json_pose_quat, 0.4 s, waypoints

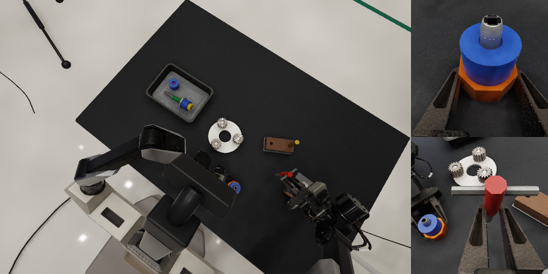R 376 -214 180, 30 89 -35, 92 -36 -12, 15. L 259 -112 15, 23 -92 -30, -97 -24 0, 50. Camera 208 -21 855, 18 13 -98, 59 -80 0
{"right": {"position": [0.376, -0.214, 0.180], "rotation": [0.361, -0.699, -0.434, -0.440], "gripper": 0.015}, "left": {"position": [0.259, -0.112, 0.015], "rotation": [0.363, 0.635, -0.498, 0.466], "gripper": 0.050}}

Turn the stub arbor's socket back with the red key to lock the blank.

{"right": {"position": [0.375, -0.214, 0.179], "rotation": [0.360, -0.700, -0.432, -0.439], "gripper": 0.000}, "left": {"position": [0.271, -0.114, 0.032], "rotation": [0.412, 0.619, -0.527, 0.413], "gripper": 0.009}}
